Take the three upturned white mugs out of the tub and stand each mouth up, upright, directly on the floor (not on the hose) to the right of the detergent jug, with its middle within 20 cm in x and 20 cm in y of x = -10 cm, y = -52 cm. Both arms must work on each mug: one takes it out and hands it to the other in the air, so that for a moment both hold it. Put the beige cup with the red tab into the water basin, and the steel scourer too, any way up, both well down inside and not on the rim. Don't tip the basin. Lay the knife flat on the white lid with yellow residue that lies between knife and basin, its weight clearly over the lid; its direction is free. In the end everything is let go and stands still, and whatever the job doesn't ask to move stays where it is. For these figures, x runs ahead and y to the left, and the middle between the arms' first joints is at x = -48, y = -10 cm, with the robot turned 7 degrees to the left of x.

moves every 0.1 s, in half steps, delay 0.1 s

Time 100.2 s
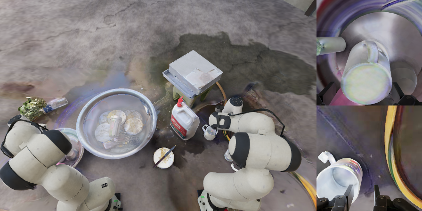C558 R608795389505600501600495492036e588652300 L325791343510598485576502565088e398655295

R486478498497500507500 L502542510
R486476498497498507500 L503544508
R486480498497498507500 L503540508
R485486500497498507500 L503534508
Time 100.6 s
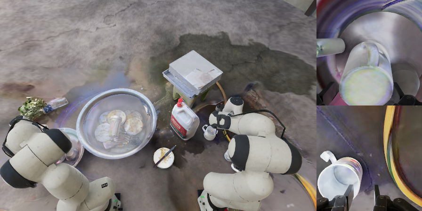C558 R608793389505600501600495492036e587651298 L325794343509598485577503564088e397656296

R485492500497498507500 L502530510
R485496500497498507500 L502526510
R485498500496498509500 L502524510
R485498500496498509500 L502524510
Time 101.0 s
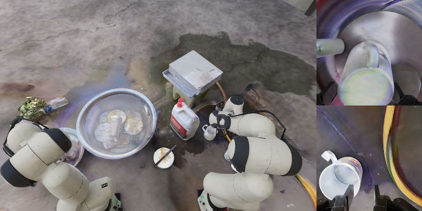C558 R608792389505600501600495492036e586651297 L325795343509598485577503564088e397656297

R487498501497498507500 L502524510
R487498501497500507500 L501522507
R487498501497500507500 L498518504
R487498501497500507500 L497510503
